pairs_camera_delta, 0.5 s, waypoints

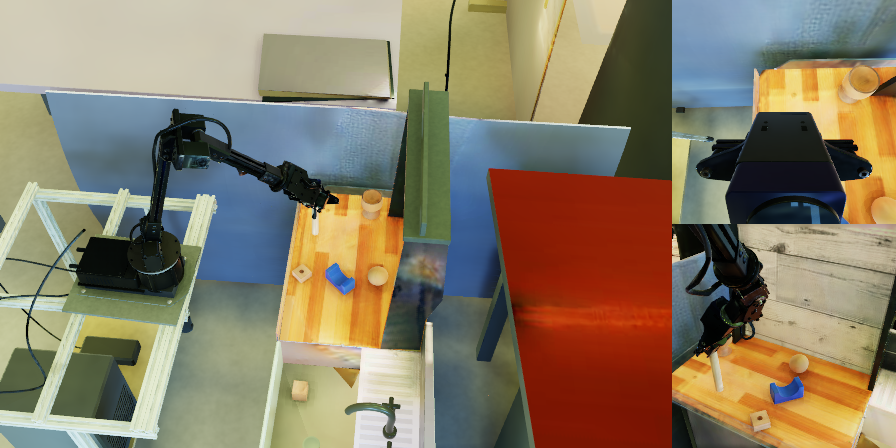R -43 -49 1445, 5 4 100, 99 10 -5, 14. Camera 1310, 0 -63 -78

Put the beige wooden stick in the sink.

position x=+5 y=+71 z=-89 rotation rx=-19.1 ry=-0.1 rz=+0.6 grip=-14
